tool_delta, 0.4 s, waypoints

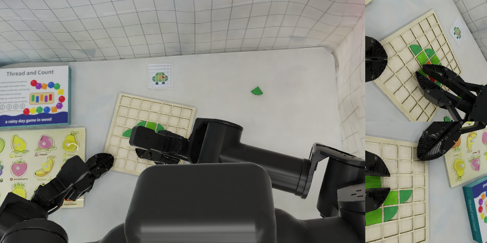R -111 1240 140, -55 82 14, 24 0 97, 18. L -204 1243 102, 54 70 47, 65 0 -76, 0. Camera 1264, 0 99 17, 100 0 0

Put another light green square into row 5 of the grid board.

R501501501500500499496 L497501500501499499500
